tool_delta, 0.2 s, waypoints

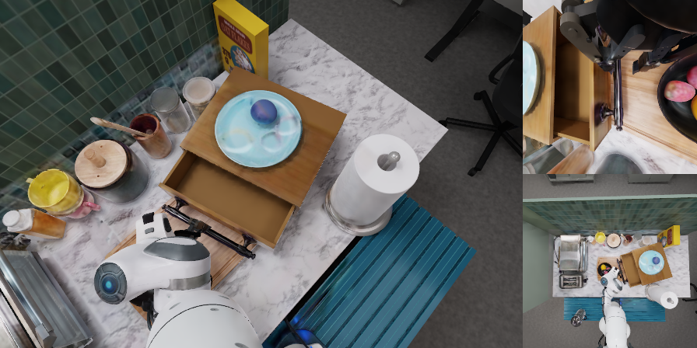R -175 856 141, 18 92 36, -45 40 -80, 47. Camera 938, -1 94 35, 100 1 0

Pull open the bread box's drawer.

R506490435502501498499
